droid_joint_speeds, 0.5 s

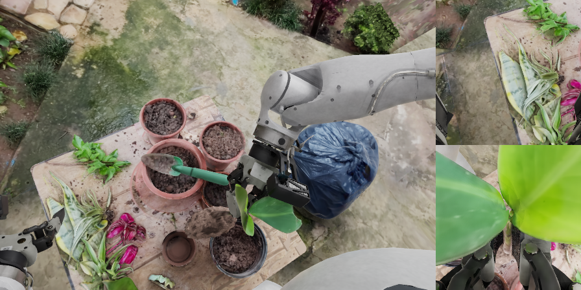R joints 31 -56 -43 -102 -67 -41 -47, 262 -9 300, -53 68 -50, 61 72 32, 7. L joints 84 -85 -118 -117 60 -35 -69, 452 345 229, 79 -23 -58, -27 -96 1, 121. Camera 191 177 890, 32 -33 -89, -47 -87 15

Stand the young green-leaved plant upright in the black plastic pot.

[0.09, 0.09, -0.19, -0.19, -0.26, 0.07, -0.23, 0.97, 0.00, 0.00, 0.00, 0.00, 0.00, 0.00, 0.00, 0.00]
